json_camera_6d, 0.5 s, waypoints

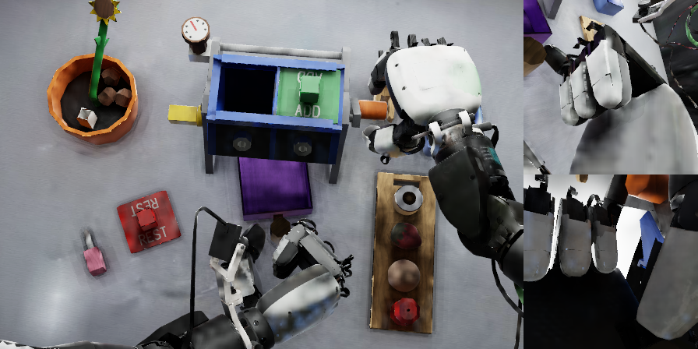R 136 -79 865, -75 -1 66, -9 99 -9, 38, tips 44 105 69, 46 42 75, 27 74 5, 40 74 -9, 51 73 -27. L 22 68 862, -4 -25 97, 99 -11 2, 34, tips 35 -103 70, 35 -43 72, 12 -75 5, 24 -76 -10, 38 -78 -26. Camera 890, 0 -27 -96
{"right": {"position": [0.136, -0.079, 0.865], "rotation": [0.657, 0.130, 0.742, -0.090, 0.992, -0.093], "gripper": 0.038, "thumb": [0.044, 0.105, 0.069], "index": [0.046, 0.042, 0.075], "middle": [0.027, 0.074, 0.005], "ring": [0.040, 0.074, -0.009], "little": [0.051, 0.073, -0.027]}, "left": {"position": [0.022, 0.068, 0.862], "rotation": [-0.097, -0.963, -0.251, 0.994, -0.105, 0.019], "gripper": 0.034, "thumb": [0.035, -0.103, 0.070], "index": [0.035, -0.043, 0.072], "middle": [0.012, -0.075, 0.005], "ring": [0.024, -0.076, -0.010], "little": [0.038, -0.078, -0.026]}}

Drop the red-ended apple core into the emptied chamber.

{"right": {"position": [0.151, -0.080, 0.852], "rotation": [0.650, 0.142, 0.746, -0.090, 0.990, -0.110], "gripper": 0.044, "thumb": [0.044, 0.104, 0.069], "index": [0.046, 0.043, 0.075], "middle": [0.027, 0.074, 0.005], "ring": [0.040, 0.074, -0.009], "little": [0.051, 0.073, -0.027]}, "left": {"position": [0.023, 0.072, 0.847], "rotation": [-0.095, -0.964, -0.250, 0.994, -0.104, 0.021], "gripper": 0.041, "thumb": [0.035, -0.103, 0.070], "index": [0.035, -0.043, 0.072], "middle": [0.012, -0.075, 0.005], "ring": [0.024, -0.076, -0.010], "little": [0.038, -0.078, -0.026]}}
